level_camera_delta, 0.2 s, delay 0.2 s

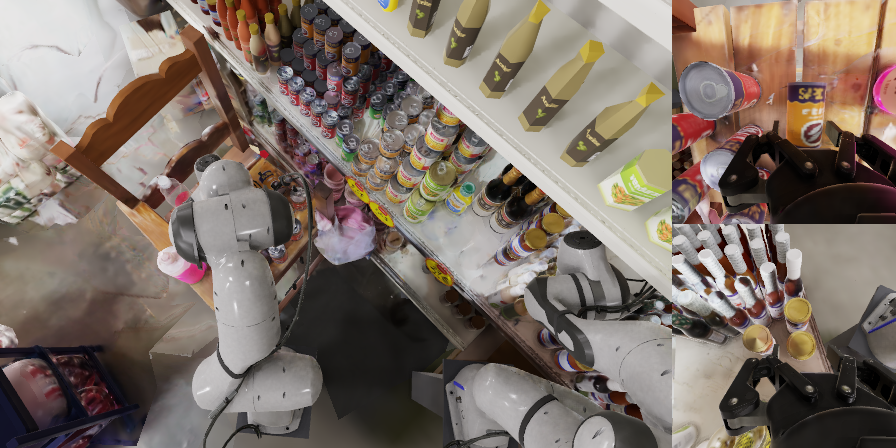R 618 1071 55, 31 82 -48, -88 6 -48, 78. L -338 1306 421, 0 99 -16, -77 10 63, 76. Camera 1335, 0 95 30, 100 0 0

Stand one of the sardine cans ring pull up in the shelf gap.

R443471490486498499501 L500504501500500499499
